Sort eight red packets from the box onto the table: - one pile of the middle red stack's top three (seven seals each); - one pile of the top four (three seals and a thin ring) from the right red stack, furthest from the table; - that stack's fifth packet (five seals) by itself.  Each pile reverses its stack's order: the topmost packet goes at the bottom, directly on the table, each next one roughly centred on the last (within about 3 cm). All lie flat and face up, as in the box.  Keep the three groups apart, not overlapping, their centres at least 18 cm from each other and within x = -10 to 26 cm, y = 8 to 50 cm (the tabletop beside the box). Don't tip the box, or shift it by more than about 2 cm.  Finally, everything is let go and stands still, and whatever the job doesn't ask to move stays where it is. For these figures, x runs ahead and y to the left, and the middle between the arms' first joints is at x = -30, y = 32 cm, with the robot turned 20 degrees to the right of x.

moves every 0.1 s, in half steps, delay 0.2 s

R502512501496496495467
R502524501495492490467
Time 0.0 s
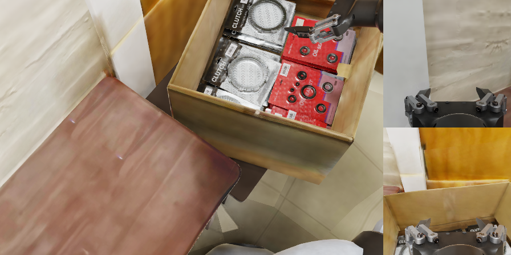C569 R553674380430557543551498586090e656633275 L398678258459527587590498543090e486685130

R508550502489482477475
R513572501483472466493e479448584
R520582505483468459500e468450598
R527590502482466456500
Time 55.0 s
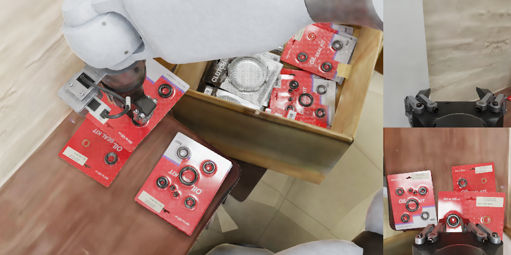C569 R469681318499600501419499558027e546558308 L398678258459527587590498543090e486685130

R450592479496492500490
R460604492497494501490
R479596499e461574544
R488578500e477570545
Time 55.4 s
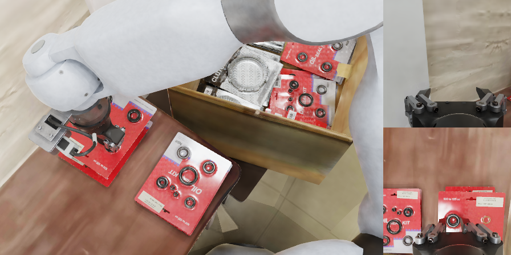C569 R458698313499600500414499551027e534570314 L398678258459527587590498543090e486685130

R489550495
R493532496
R496514500
R500506500e501512510
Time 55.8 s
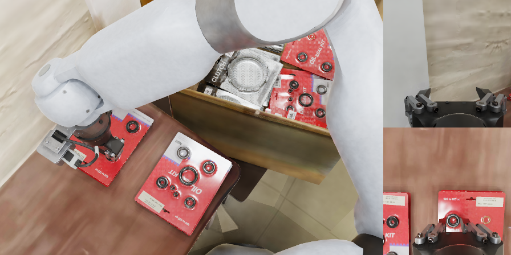C569 R456710314499600499414499551027e529580320 L398678258459527587590498543090e486685130

Re504510509
hold
hold
hold
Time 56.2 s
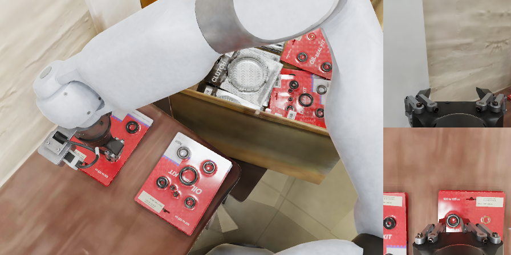C569 R456710314499600500414499551027e529582321 L398678258459527587590498543090e486685130

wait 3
R498498499500500500518
R498498499500500500518
R500500500500498500515
R500500500500498500505
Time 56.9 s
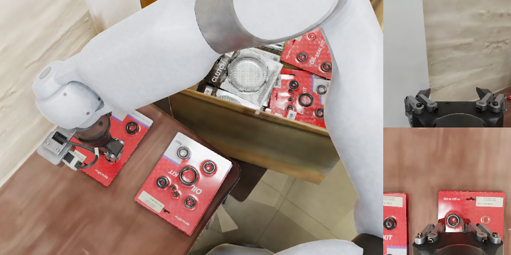C569 R456710313499600500414499551040e529582321 L398678258459527587590498543090e486685130

hold
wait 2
R502484501
R502468501
R520440521502502501500
